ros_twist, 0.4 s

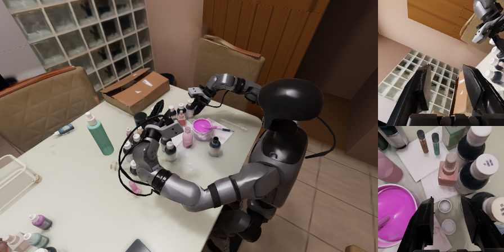R 386 -98 86, 35 51 -79, 83 -56 1, 36. L 358 113 267, 34 -92 20, -27 -30 -91, 42. Camera 22 442 654, 41 -57 -72, -81 -59 0

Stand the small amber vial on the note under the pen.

right_twist: {linear: {x: 0.038, y: 0.142, z: 0.065}, angular: {x: -0.02, y: 0.03, z: -0.43}}
right_gripper: {position: 0.036}
left_twist: {linear: {x: 0.000, y: 0.000, z: 0.000}, angular: {x: 0.00, y: 0.00, z: 0.00}}
left_gripper: {position: 0.042}
